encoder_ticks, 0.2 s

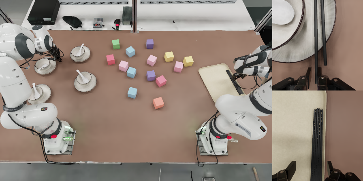R joints -54 9 18 -146 -20 159 -32, 391 -802 81, 2 -11 -99, 26 -96 12, 66. L joints 10 34 1 -110 -1 145 -82, 614 657 27, 0 -1 -100, 100 8 0, 13. Camera -242 -7 1119, 45 0 -89, 0 -100 0
1430,2150,2254,389,1818,3853,1681,66,2165,2438,2060,802,2034,3700,1111,13

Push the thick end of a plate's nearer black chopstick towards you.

1431,2163,2252,398,1816,3855,1684,66,2170,2418,2058,777,2037,3704,1127,14
